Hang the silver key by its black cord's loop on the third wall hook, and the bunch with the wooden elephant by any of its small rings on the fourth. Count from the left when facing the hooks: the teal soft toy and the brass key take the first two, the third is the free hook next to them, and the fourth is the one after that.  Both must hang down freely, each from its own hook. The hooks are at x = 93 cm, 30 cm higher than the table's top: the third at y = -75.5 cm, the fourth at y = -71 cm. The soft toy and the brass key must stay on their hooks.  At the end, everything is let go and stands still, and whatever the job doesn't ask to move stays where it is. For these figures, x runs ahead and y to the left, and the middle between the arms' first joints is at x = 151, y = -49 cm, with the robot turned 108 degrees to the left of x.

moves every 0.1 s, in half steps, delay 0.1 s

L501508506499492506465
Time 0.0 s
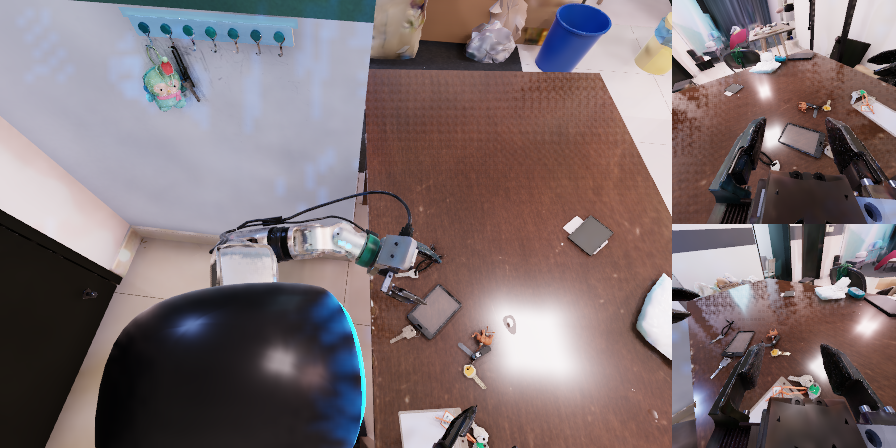C562 R561646238567509574572515433071e486641194 L545643293590522463459519411072e457638308

L504514511496484511465
L507522518495472517479
L508528522492466521500
L508532524493464525500
L507534526493464527500
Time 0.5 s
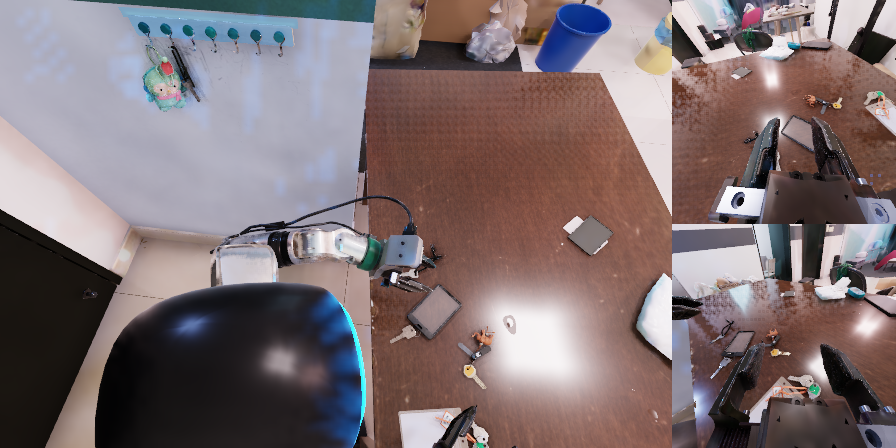C562 R561646238567509574572515433071e486641194 L547647296593531478474511404037e459640306

L506536524493464527500
L503538525493462527500
L503538525493462527500
L503538527493462527500
L502538529495462527500
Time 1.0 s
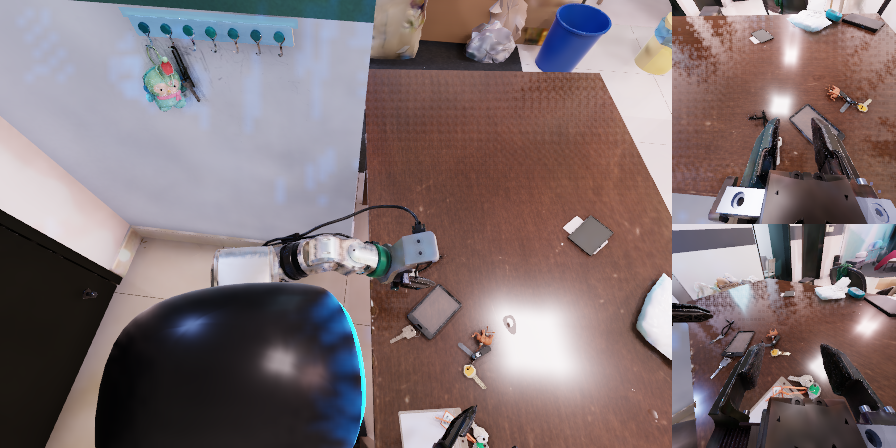C562 R561646238567509574572515433071e486641194 L549654302588547502501502400037e468644300

L502540529494462529500
L501540529494462529500
L500538531495464527500
L497528524498476520500
L499522518499480518500
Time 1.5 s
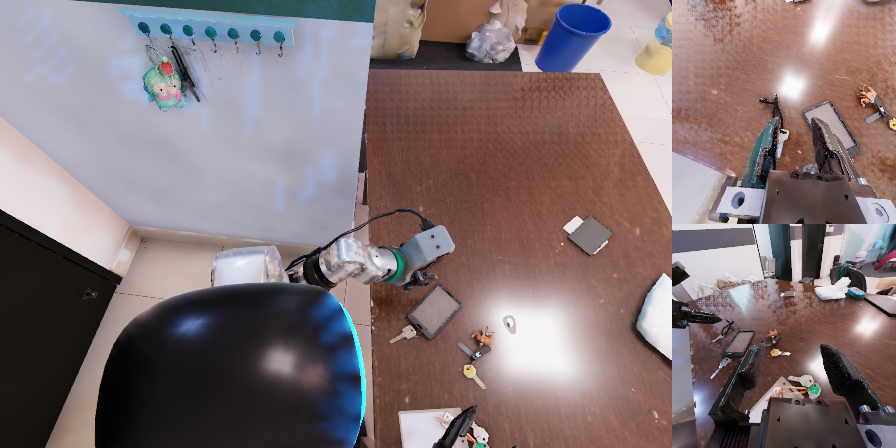C562 R561646238567509574572515433071e486641194 L551662308575563520528498404037e480646291

L501518515499482516500
L504516511497482514500
L502516513498484512500
L503510507500490508500
L505508505500490508500
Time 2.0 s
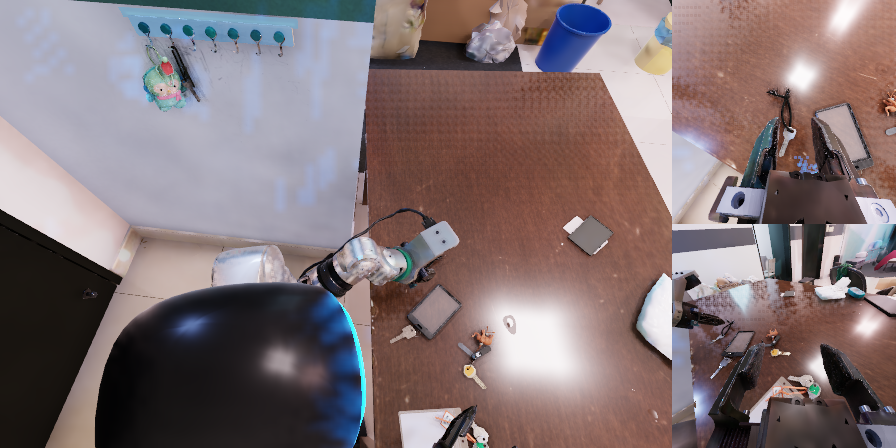C562 R561646238567509574572515433071e486641194 L551666312564571528542498409037e486646288

L505508505500490508500e518494500
L507508505498488510500e520492500
L508504500497494504500
L511496496
L509494494
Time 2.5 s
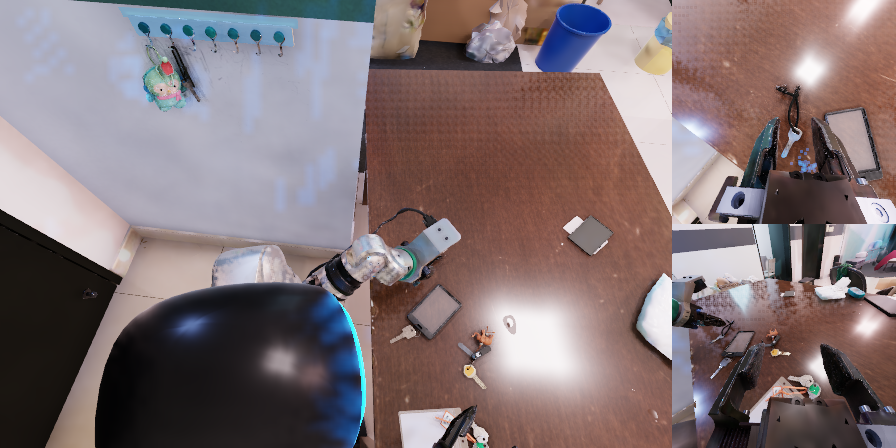C562 R561646238567509574572515433071e486641194 L551669314557575533550500413037e489645287

L507494493
L508494491
L508494491
L507494493
L507494495
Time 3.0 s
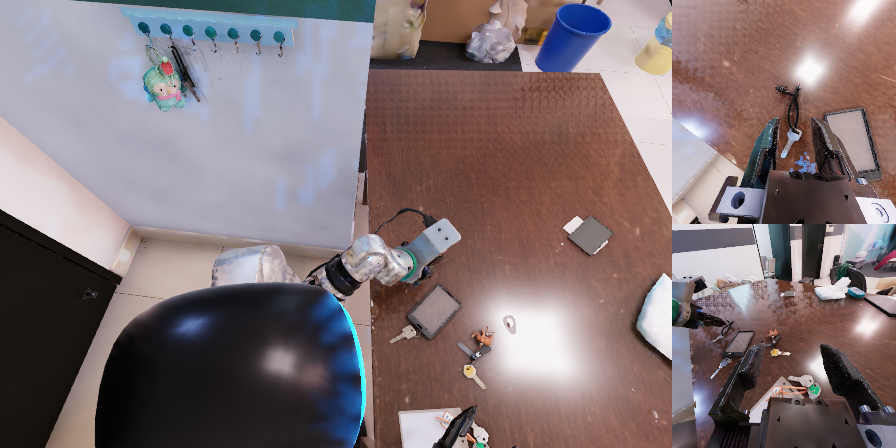C562 R561646238567509574572515433071e486641194 L551669314557575533550500413037e489645287

L504496499
hold
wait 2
L501510504499502504500
L503522507497504507500
L505530507496506509500
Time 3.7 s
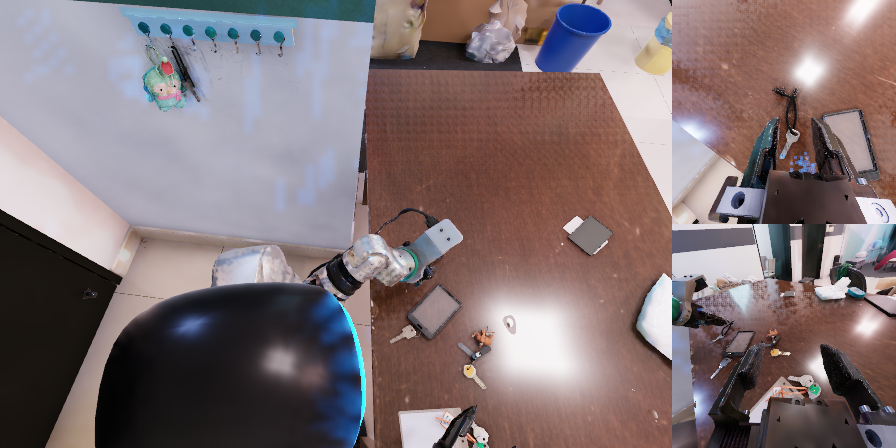C562 R561646238567509574572515433071e486641194 L552669314557575532549500413037e489645287

L503530507496504509500
L501526504497504507500
L501520504497502506500
L501516504
L499518504
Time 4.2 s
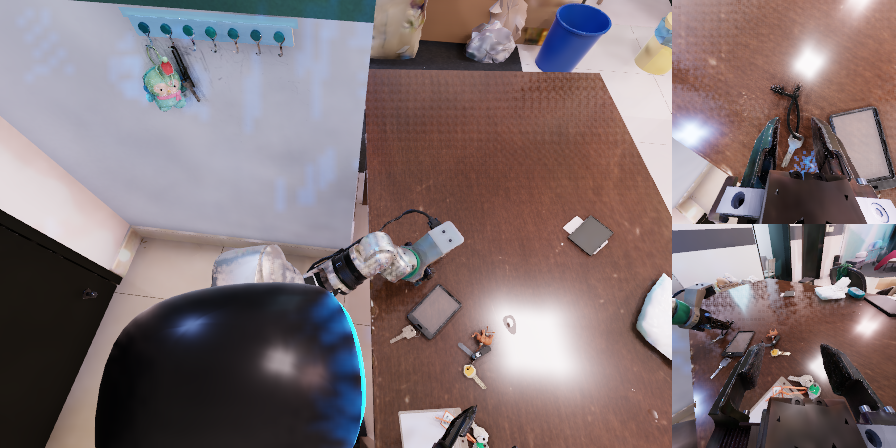C562 R561646238567509574572515433071e486641194 L552674314554579528546501411037e490644291

L499512504
L497512506
L495512507e489502514
L495512507e489502514
L497508504
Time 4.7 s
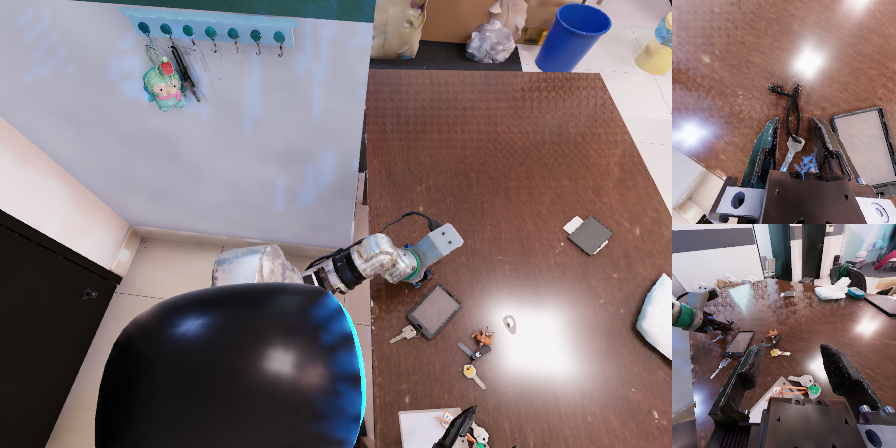C562 R561646238567509574572515433071e486641194 L553676315554579528546501411037e489644291

L498504500
L495502505
L495502505
L495502505
L497502506
L497500504
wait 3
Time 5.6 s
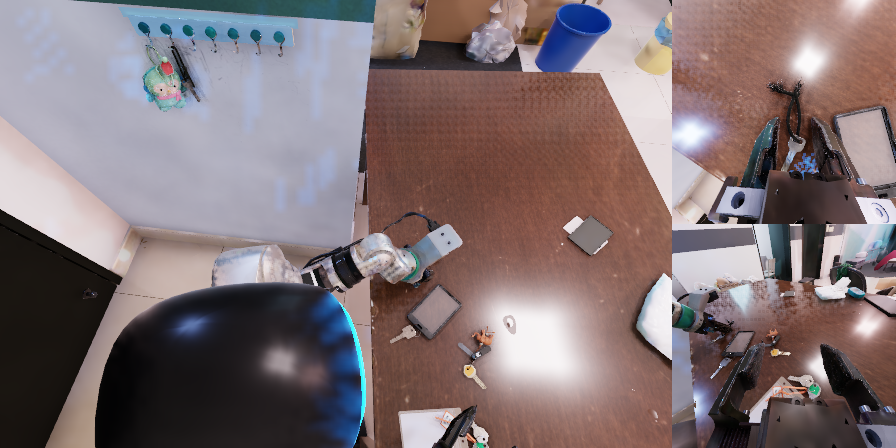C562 R561646238567509574572515433071e486641194 L553677315554579528546501411037e488644292

L500500502500500500463
L500500500500500500463
L500500500500500500479
L500500498500500500485
L500502500500500500485
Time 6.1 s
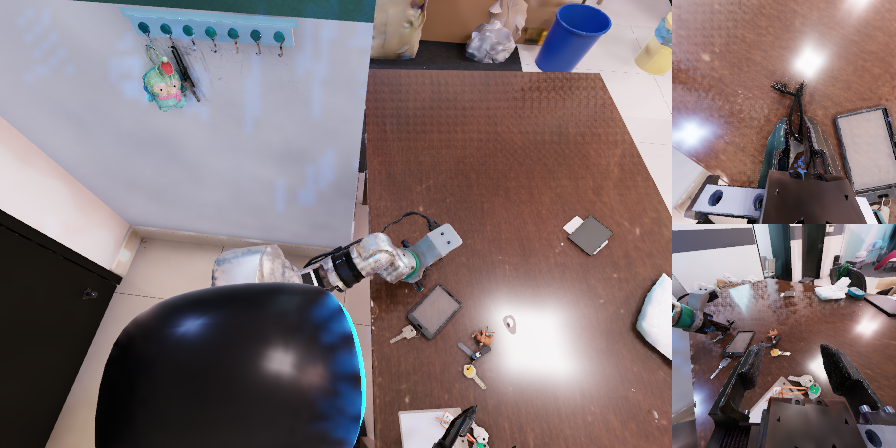C562 R561646238567509574572515433071e486641194 L552677315554579528546501411016e488644293

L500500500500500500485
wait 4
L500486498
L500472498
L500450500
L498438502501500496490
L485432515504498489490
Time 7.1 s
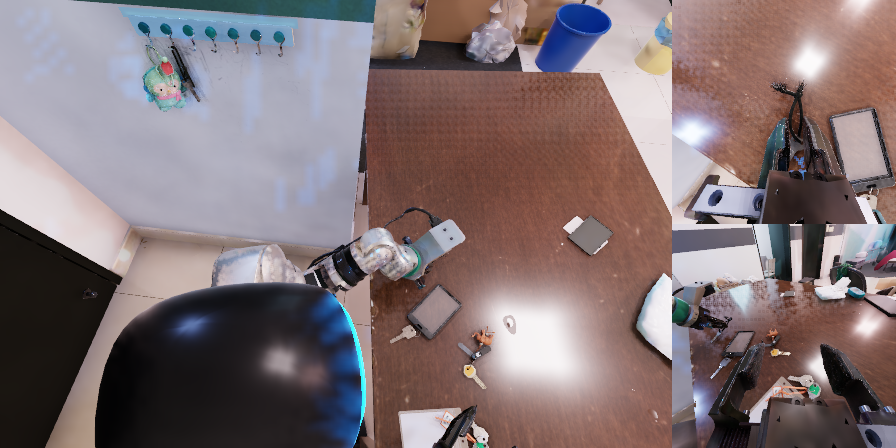C562 R561646238567509574572515433071e486641194 L552671315554579529546501411016e489644292

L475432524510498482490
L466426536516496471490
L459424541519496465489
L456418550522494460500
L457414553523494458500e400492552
